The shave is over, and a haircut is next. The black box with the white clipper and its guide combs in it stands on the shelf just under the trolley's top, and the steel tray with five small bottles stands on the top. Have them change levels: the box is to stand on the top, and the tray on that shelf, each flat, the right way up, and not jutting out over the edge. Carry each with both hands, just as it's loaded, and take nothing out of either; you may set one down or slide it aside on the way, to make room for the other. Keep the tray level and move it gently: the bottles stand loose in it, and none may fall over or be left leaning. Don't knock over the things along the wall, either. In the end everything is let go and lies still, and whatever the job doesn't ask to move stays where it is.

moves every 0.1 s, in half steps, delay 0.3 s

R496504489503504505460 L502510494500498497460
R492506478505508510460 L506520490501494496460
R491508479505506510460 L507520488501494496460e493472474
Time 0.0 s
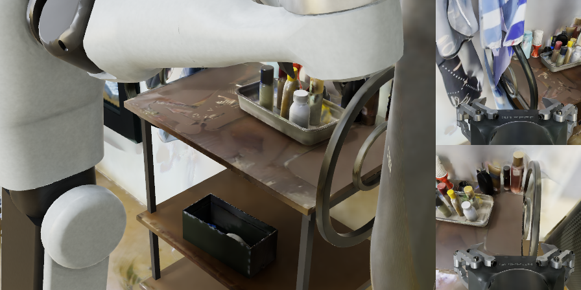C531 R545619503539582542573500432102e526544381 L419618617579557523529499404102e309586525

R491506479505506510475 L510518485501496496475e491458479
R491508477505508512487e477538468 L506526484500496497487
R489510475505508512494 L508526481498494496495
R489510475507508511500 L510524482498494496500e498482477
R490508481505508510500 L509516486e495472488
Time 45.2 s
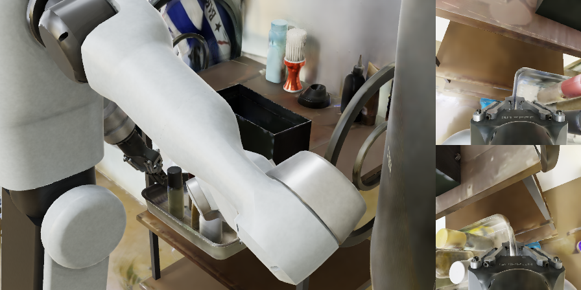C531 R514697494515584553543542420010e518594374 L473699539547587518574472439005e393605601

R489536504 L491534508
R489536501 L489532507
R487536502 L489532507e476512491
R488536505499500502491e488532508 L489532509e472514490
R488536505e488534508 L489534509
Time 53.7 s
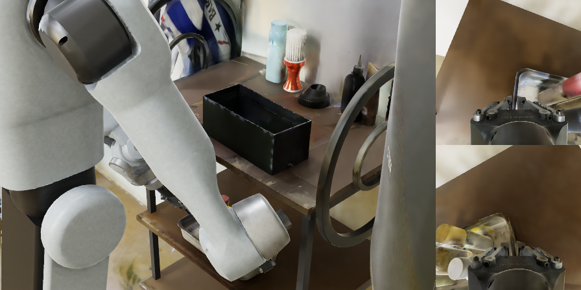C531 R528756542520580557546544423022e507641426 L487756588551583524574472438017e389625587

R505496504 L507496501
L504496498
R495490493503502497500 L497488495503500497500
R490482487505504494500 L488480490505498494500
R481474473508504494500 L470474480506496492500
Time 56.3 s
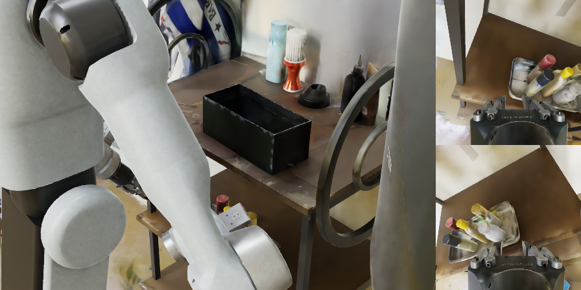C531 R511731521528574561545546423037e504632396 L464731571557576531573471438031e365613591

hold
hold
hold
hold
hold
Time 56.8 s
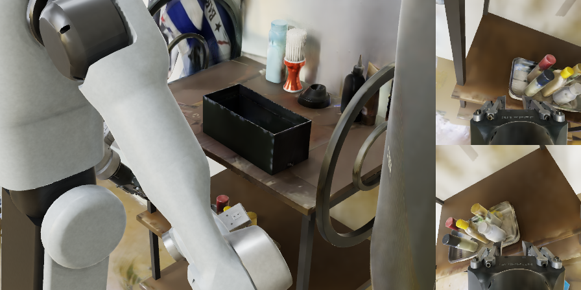C531 R511731521528574561546546423037e504632396 L464731571557576531573471438031e365613591

hold
hold
hold
hold
hold
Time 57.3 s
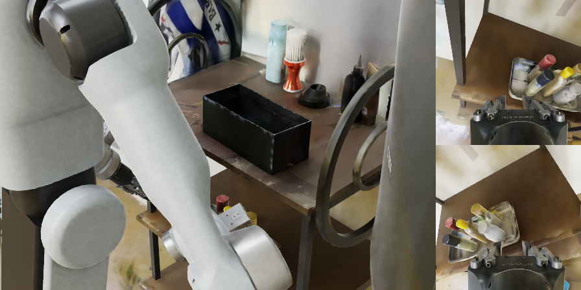C531 R511731521528574561546546423037e504632396 L464731571557576531573471438031e365613591

done
